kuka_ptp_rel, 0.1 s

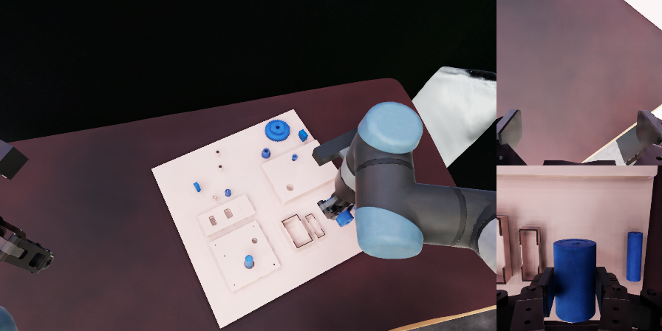R joints -200 -96 139 -133 -90 -35, 367 -238 77, 0 0 -100, 27 -96 0, 31. L joints -203 -118 115 -90 -91 17, 331 254 319, 3 -3 -100, -64 -77 0, 85. Camera 143 4 759, 46 -11 -88, -22 -98 0

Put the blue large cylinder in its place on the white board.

R: PTP_REL {A1 0.47, A2 0.07, A3 0.02, A4 -0.08, A5 0.00, A6 0.46}
R: GRIP(0.0)
